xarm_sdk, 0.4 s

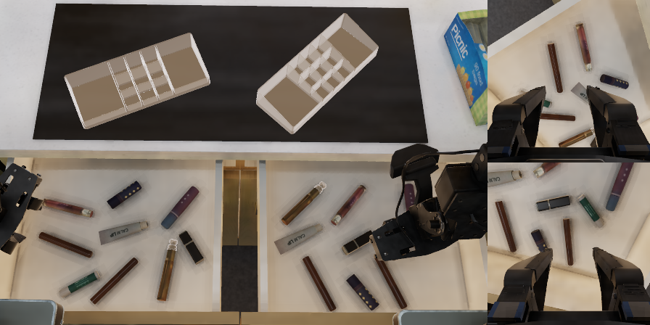R 208 -272 -7, 19 1 -98, 34 -94 6, 46. L 225 323 -7, 25 2 -97, 85 -47 21, 46. Camera -13 -8 810, 39 -1 -92, 1 -100 2
right.set_servo_cartesian([208.2, -272.2, -7.0, 176.7, -10.3, 20.7])
right.set_gripper_position(589)
left.set_servo_cartesian([225.2, 323.0, -7.4, 167.5, -7.6, 62.7])
left.set_gripper_position(593)

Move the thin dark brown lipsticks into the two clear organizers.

right.set_servo_cartesian([197.7, -271.8, -56.5, 178.8, -3.3, 22.8])
right.set_gripper_position(586)
left.set_servo_cartesian([221.8, 318.6, -55.2, 171.2, -2.5, 67.1])
left.set_gripper_position(586)
